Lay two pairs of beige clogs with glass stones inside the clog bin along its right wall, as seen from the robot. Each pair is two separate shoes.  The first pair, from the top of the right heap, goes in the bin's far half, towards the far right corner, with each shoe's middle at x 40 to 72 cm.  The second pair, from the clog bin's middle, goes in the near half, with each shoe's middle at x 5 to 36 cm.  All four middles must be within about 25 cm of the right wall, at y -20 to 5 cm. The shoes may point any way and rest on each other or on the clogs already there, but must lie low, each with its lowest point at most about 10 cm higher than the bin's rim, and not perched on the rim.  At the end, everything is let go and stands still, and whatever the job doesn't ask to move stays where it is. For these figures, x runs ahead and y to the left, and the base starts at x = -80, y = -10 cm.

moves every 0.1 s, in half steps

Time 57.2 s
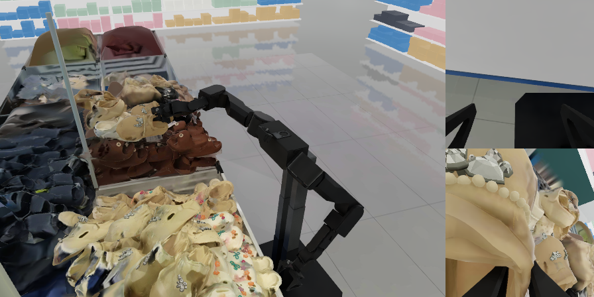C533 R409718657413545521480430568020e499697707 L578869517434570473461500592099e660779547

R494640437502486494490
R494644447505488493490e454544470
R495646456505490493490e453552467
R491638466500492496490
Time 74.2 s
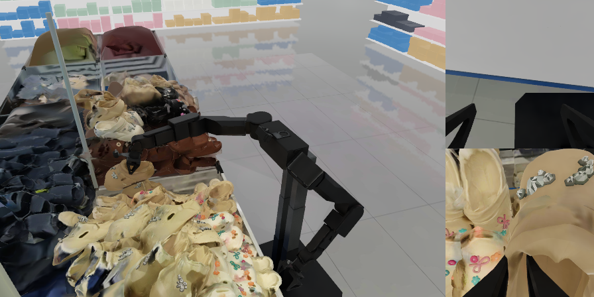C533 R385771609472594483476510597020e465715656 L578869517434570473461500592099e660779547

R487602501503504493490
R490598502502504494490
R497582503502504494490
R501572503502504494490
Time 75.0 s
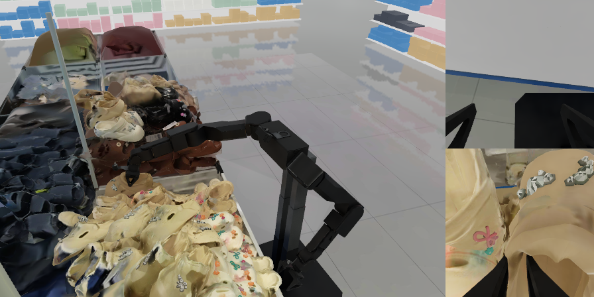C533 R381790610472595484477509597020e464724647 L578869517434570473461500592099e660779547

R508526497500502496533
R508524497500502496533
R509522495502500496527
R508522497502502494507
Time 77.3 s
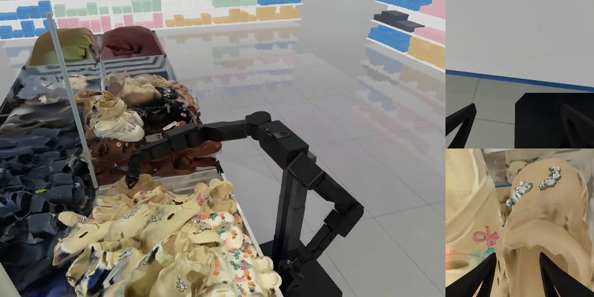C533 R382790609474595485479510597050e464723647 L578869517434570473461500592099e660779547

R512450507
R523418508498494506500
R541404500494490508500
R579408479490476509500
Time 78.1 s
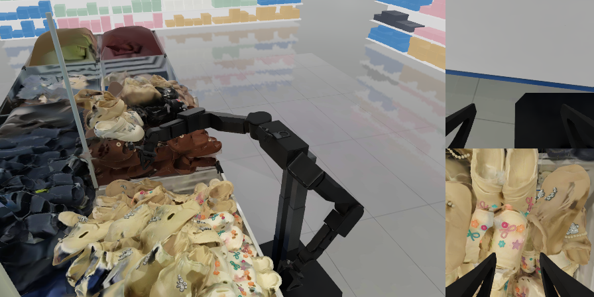C533 R404757605467589468462518591050e472715677 L578869517434570473461500592099e660779547

R619450436486470512500
R616464417486470512511
R612472407486468512511
R602490394487470510507
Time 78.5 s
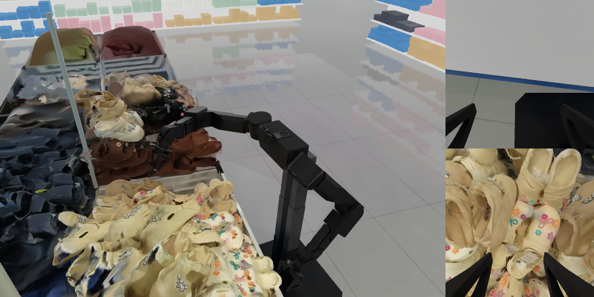C533 R425745590464580452444522580060e474716680 L578869517434570473461500592099e660779547

R594502383488472508500e476542449
R593514370491470507500e468550428
R589518373489472506500
R574514392491476507500
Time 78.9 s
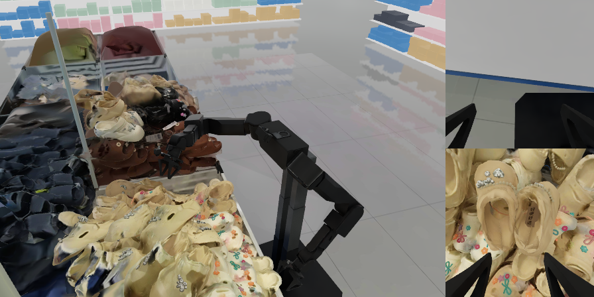C533 R439744567467573440430523567061e469722669 L578869517434570473461500592099e660779547

R563514407491480505500
R551518426494486504500
R548522438497486501500
R538522457500488500500
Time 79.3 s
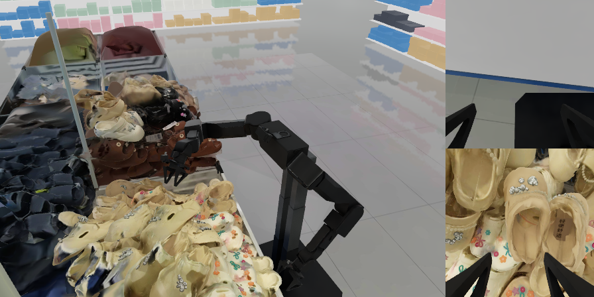C533 R447744553469568433423523560061e467725660 L578869517434570473461500592099e660779547

R528520471500492500500e497526472
R520520484e500524485
R520518489501496494500
R514512493
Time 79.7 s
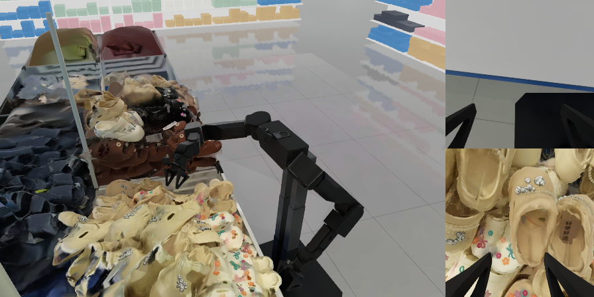C533 R448745551469567433422523559061e466727657 L578869517434570473461500592099e660779547

R512510492
R514512493
R514512493
R514512493
R512512492
R514512493
R511510494
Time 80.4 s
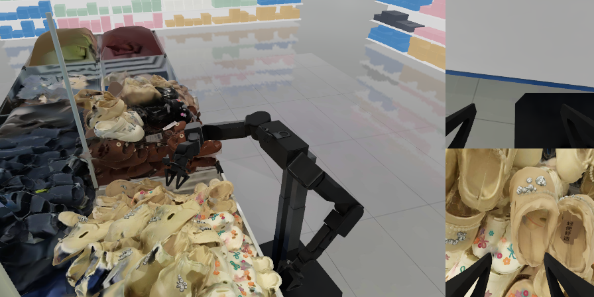C533 R448745551469567433422523558061e466727657 L578869517434570473461500592099e660779547

R510510496
R510510496
R510510496
R510510496
R508508497
R504506500
R502504501
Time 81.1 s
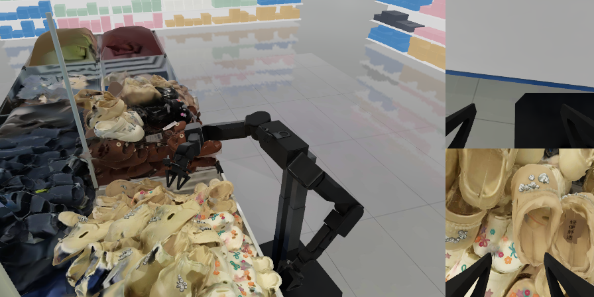C533 R449746550470568432422524558061e466728656 L578869517434570473461500592099e660779547

hold
R499512493
R497520488
R489540474
R480556465502502501500
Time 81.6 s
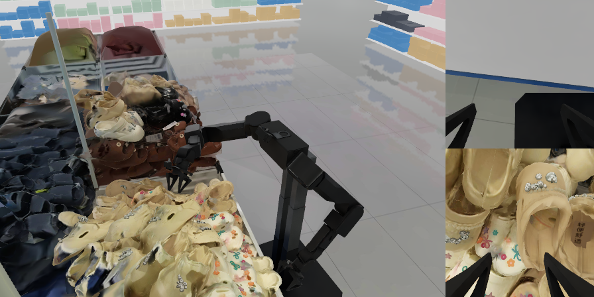C533 R450749546472566431421524556061e466730654 L578869517434570473461500592099e660779547

R471570461504506500500
R469568461504506500500
R468558462
R468552469
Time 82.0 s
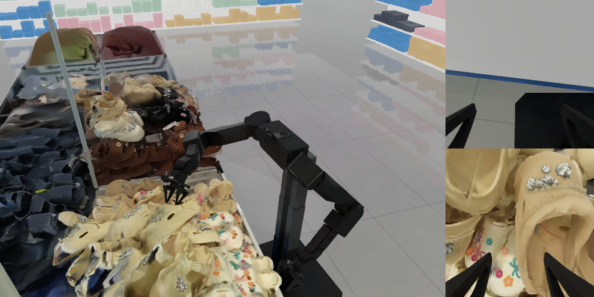C533 R447760538471567431421524556061e466735646 L578869517434570473461500592099e660779547

R469544476
R472540479
R475534483
R477530488e503518482
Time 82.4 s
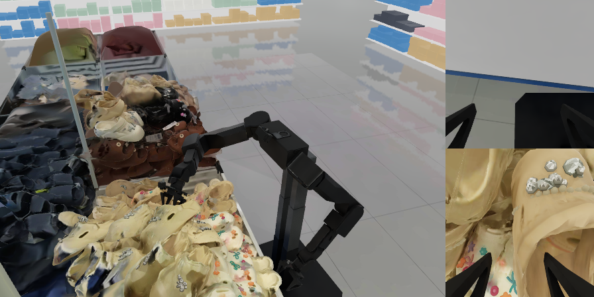C533 R445764533471567432421524557061e466737641 L578869517434570473461500592099e660779547

R481524494e503516488
R484520497
R485508500502502501460
R484504502502502501460
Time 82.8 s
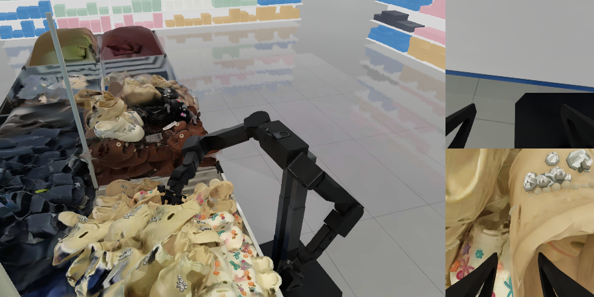C533 R444768532471568432421523557047e466739640 L578869517434570473461500592099e660779547

R486504503501504503460
R488502502501502503473
R491502501502502501478
R490502502500502500478
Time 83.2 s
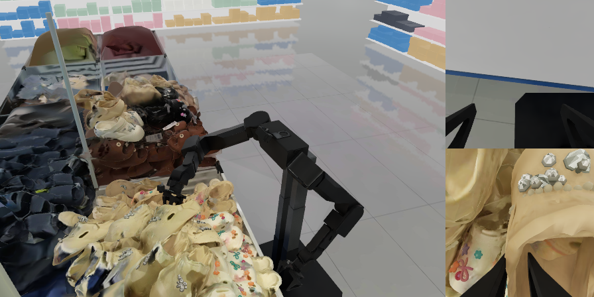C533 R443768532471568433421523557022e466739640 L578869517434570473461500592099e660779547

R490500502499502502478
R492494503502504501490
R496486505
R504462506506506501490
R512442512508508501490
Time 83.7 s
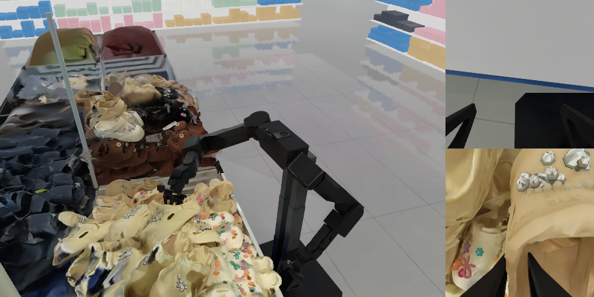C533 R445766533470572437425523561022e466737638 L578869517434570473461500592099e660779547

R517414512509510504490
R525400513512510503490
R522400509510508507490
R520412509508506506490e493434482
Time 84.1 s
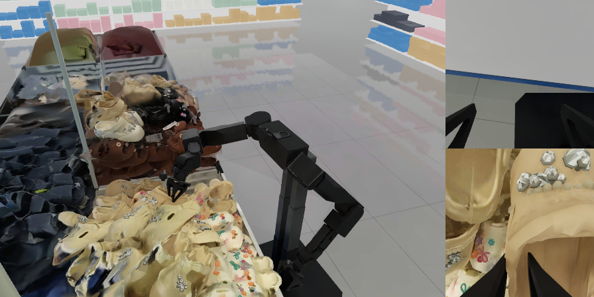C533 R449751538467578447431518570022e464725636 L578869517434570473461500592099e660779547

R515442506507504505490e497454486
R508460501502504505490
R502472501
R499478497
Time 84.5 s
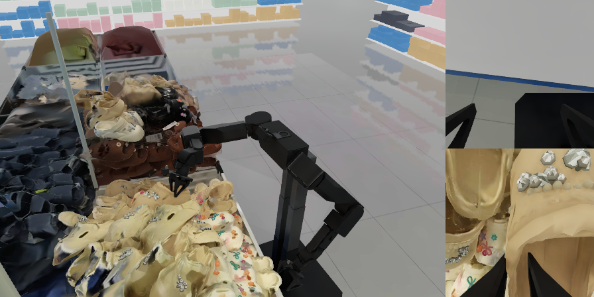C533 R451747539466580451433516573022e463720634 L578869517434570473461500592099e660779547

R497484497
R497484497
R496484498
R496484498
R496484498
R496484498
R496484498
R496486498
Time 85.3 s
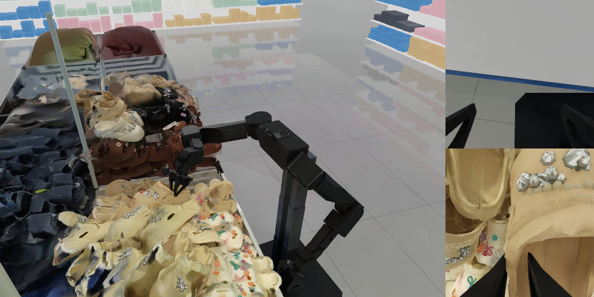C533 R451745539465579450433516572022e463720634 L578869517434570473461500592099e660779547

R496492498
hold
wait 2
R502498516502502501490
R504496532
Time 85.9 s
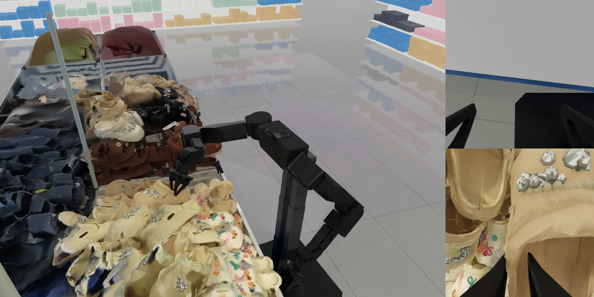C533 R452745539465579451433515572022e463719635 L578869517434570473461500592099e660779547

R511494570503506499490
R508494608503514497490
R510490633504514500490
R520488640504514500490
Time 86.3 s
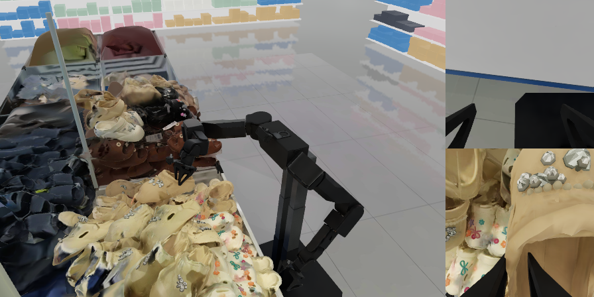C533 R455744559463582456440515579022e464716650 L579869517434570473461500592099e660779547

R523488643505514498490
R525488644505512498490e533460625
R524496646505514498490e545464628
R521500648506516501490
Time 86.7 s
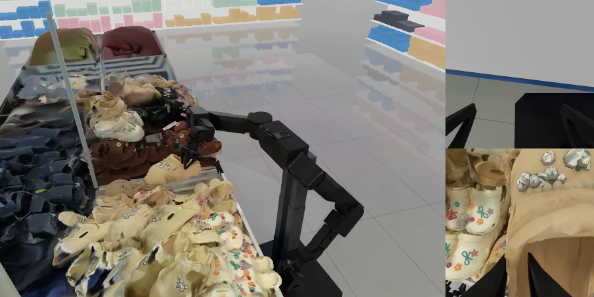C533 R459742587460584463449513585022e471710673 L579869517434570473461500592099e660779547

R524526641506516496490
R526544637506516496490
R526570631507516494490
R528588626508514492490
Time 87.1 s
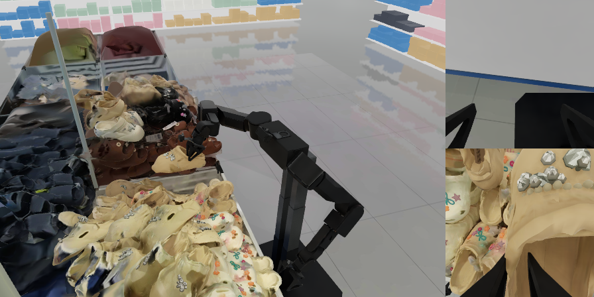C533 R462751613456585470458510590022e485713696 L579869517434570473461500592099e660779547

R527600614507514490490
R523606612507516490490
R519612602508516492490
R514614598508516492490
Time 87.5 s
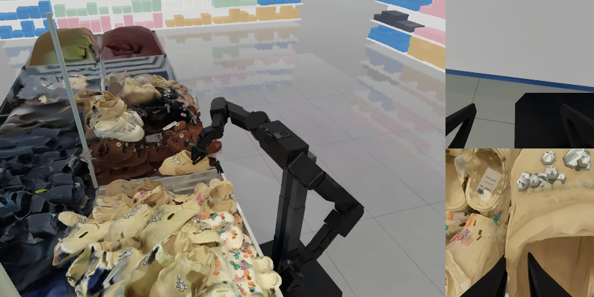C533 R466771631456586475464509593022e501717711 L579869517434570473461500592099e660779547

R509618580507514490490
R495620578509518493490
R491626566509516493490
R497634562511514490490
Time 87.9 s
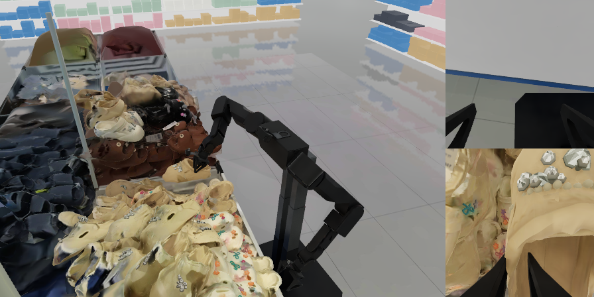C533 R466792641455587479471508595022e505718714 L579869517434570473461500592099e660779547

R495624552508512491490
R496614540506508492490
R499600537507506494490
R499594539507506494490e501546494
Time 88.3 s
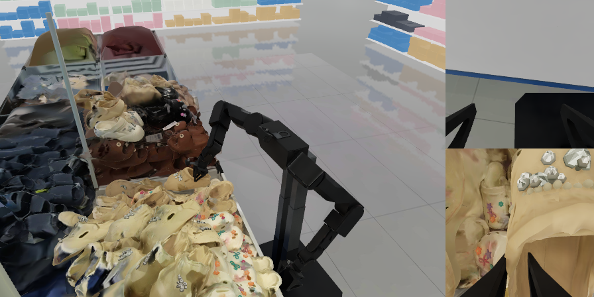C533 R465809645457588481473507596022e503724712 L579869517434570473461500592099e660779547

R500576530504506495490e504540495
R499564528503506497490
R493542521
R500540524506504496490
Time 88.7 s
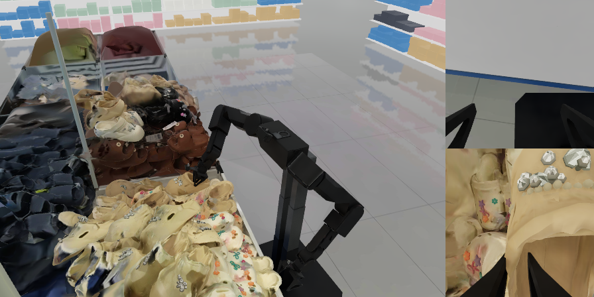C533 R464820647457588482474507596022e502731711 L579869517434570473461500592099e660779547

R504532521506504496490
R505526518
R505520518503502497530
R505518518503502497530
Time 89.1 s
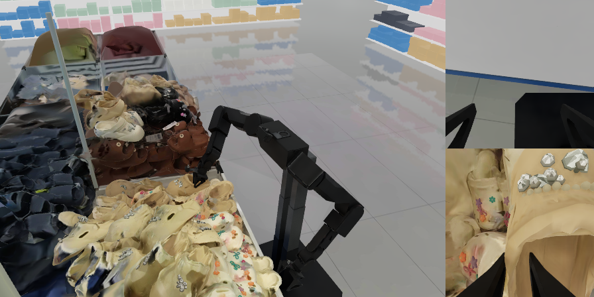C533 R464823647457589482474507596036e502732710 L579869517434570473461500592099e660779547

R505514518503502497525
R505514518503502497506
R505514519505504498500
R507516520505504498500
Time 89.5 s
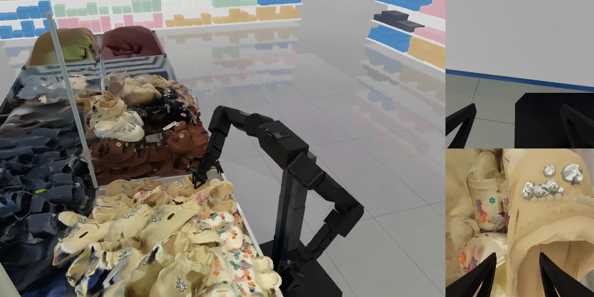C533 R464822647456588482474507596050e502732710 L579869517434570473461500592099e660779547

R508516517
R509516515504502495500
R509516515504502495500
R507514514
R507514514
R507514514
R507514514
R507514514
R505512513
